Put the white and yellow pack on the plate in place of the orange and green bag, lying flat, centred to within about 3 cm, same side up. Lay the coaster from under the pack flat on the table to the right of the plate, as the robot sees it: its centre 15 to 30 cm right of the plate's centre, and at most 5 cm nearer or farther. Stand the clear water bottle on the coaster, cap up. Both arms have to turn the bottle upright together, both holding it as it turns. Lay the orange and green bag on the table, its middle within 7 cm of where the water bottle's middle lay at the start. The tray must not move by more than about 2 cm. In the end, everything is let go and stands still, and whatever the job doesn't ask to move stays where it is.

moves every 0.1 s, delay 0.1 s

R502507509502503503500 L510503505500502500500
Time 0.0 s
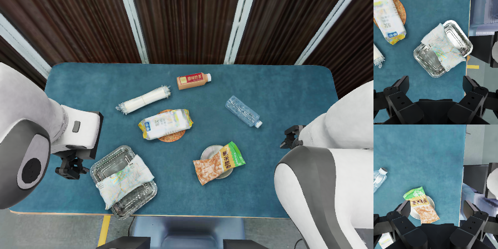C568 R564638277502600497498497400085e559551161 L437635284498600500496500400085e435551166

R504514517503506507500 L520506511500503500500
R508528532505511513500 L538512521500506501500
R511542542506515518500 L554517531500509501500
R514554551507519521500 L568522538500510501500
R516562555507520523500 L575526543499510500500
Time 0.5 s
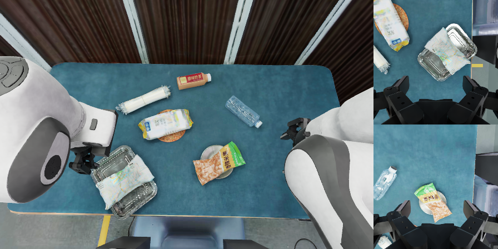C568 R565642286490599505488504401085e561549167 L445637289496600502489501401085e435549171

R517566557508520523500 L578528545499510500500
R516568558508520523500 L578529546498510500500
R516569558508520523500 L578529547498511500500
R517569559508520522500 L578530547498511500500
R519569561508520520500 L577531548499511500500
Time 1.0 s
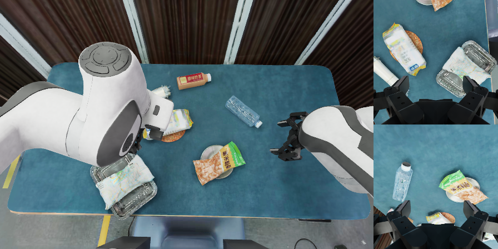C568 R569663305461589524459507409085e567544194 L471645303495600503473501404085e439544193

R521571563509520519500 L575532549499511501500
R521569560508518517500 L574534549500511502500
R519567556507516517500 L574535549500511502500
R516556546506512514500 L575537549500510502500
R514545538506509511500 L576538548500510501500
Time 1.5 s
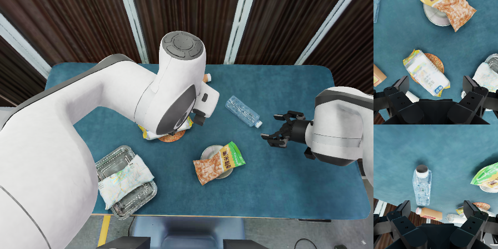C568 R574683323449573545436502423085e565549228 L497654317494600504458501409085e446546219

R510530525504505506500 L576540549500511501500
R505517517503502504500 L576541549500511501500
R501507511 L575542549500511501500
R499502508 L575542548500510502500
R499501506 L574542547500510502500
